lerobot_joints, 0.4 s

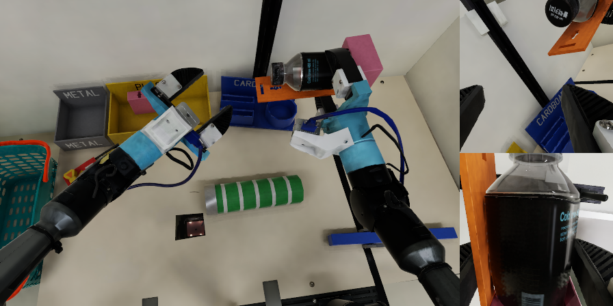R joints 1 72 -40 -5 -31 -91, 429 -262 321, 100 7 5, -5 9 99, 75. L joints -30 101 -66 39 -33 -2, 438 -52 276, 65 -76 -6, -67 -53 -51, 71. Camera 114 -36 706, 41 -7 -91, -13 -99 2
{"right_j1.pos": 1.4, "right_j2.pos": 72.2, "right_j3.pos": -40.3, "right_j4.pos": -5.5, "right_j5.pos": -30.5, "right_j6.pos": -91.3, "right_grip.pos": 82, "left_j1.pos": -29.8, "left_j2.pos": 100.7, "left_j3.pos": -66.2, "left_j4.pos": 39.2, "left_j5.pos": -32.9, "left_j6.pos": -2.3, "left_grip.pos": 77}

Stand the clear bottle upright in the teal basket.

{"right_j1.pos": -0.3, "right_j2.pos": 71.7, "right_j3.pos": -37.7, "right_j4.pos": -22.5, "right_j5.pos": -49.3, "right_j6.pos": -100.2, "right_grip.pos": 39, "left_j1.pos": -32.3, "left_j2.pos": 96.9, "left_j3.pos": -60.3, "left_j4.pos": 39.2, "left_j5.pos": -48.3, "left_j6.pos": 12.9, "left_grip.pos": 77}
